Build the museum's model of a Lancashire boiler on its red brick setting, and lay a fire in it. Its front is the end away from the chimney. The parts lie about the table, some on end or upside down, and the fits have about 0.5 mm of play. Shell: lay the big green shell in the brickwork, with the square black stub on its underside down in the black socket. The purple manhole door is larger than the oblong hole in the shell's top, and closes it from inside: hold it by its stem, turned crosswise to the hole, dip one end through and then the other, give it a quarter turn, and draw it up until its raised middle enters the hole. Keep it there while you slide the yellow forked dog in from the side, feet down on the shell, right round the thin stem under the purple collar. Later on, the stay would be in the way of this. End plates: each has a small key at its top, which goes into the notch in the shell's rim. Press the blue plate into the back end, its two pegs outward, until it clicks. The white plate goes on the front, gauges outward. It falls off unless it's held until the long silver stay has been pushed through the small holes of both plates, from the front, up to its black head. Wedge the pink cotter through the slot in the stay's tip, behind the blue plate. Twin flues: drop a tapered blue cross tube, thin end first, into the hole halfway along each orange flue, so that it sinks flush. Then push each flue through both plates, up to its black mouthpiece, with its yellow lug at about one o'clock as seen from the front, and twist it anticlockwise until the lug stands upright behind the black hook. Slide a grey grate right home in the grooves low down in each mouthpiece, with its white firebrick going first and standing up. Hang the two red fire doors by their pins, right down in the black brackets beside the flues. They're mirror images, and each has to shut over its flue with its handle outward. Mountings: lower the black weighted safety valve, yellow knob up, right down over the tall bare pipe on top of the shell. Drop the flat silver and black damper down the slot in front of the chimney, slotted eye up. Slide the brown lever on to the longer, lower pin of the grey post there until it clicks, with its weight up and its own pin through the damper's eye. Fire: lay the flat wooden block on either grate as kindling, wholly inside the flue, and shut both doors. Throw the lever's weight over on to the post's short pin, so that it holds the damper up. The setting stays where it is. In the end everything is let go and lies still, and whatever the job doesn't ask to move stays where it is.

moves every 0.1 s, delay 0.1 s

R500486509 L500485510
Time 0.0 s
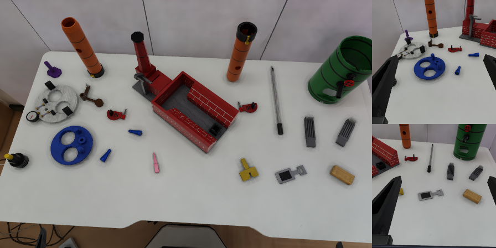C567 R585622244501508600600496499098 L422620253505501600599511495098

R500472519 L500470519501498500500
R501466530498500501500 L505466531498502501500
R502466537497500502500 L505467538496503502500
R504484539494502503460 L511481536494509502500
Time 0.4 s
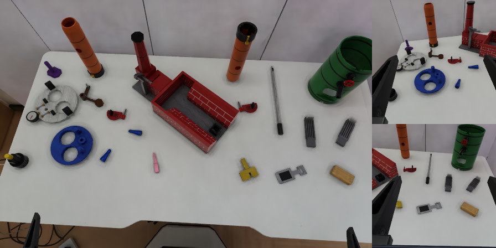C567 R586610252502506600600496498098 L424608261507500600599512493098

R507500539492503504460 L514493531494511502500
R507510536491503505460 L510499527495509501500
R508517534491504505476 L511501524495510501500
R507522533491503505488 L510502522496511501500
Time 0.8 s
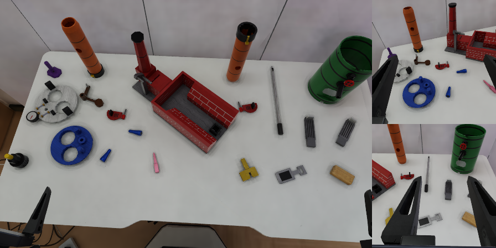C567 R589607267506513599600501494048 L430605272523507597596512476098

R506524531491502506500 L510502521497511501500
R507524531491502506500 L508505521496510501500
R507523532492502506500 L510505520497511500500
R507523532492502506500 L509505519497510500500
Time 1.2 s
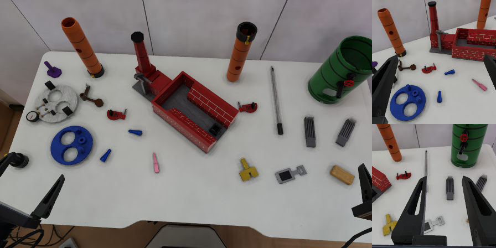C567 R592614279508522597599508490041 L436606280540512591591511459098

R507523532492502507500 L510506518497511500500
R508521532493503507500 L510505518498512500500
R508520532494503506500 L509505518498511500500
R509520532495503507500 L509505518497511499500
